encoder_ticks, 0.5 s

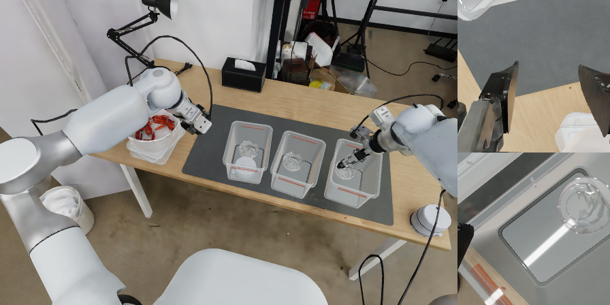R joints -108 -67 44 73 106 -30 -42, 629 -245 166, 23 21 -95, 72 -69 2, 101. L joints -51 -37 80 -84 -13 -1 64, 624 260 188, 39 -18 -90, -79 44 -43, 46. Camera 37 7 924, 56 16 -81, 26 -97 -1
814,1287,2551,2876,3250,1705,1574,101,1463,1621,2955,1091,1905,2042,2775,46

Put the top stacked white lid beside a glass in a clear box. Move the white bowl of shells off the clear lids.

821,1352,2416,2786,3067,1879,1367,101,1471,1903,2909,1021,1689,2301,2719,45
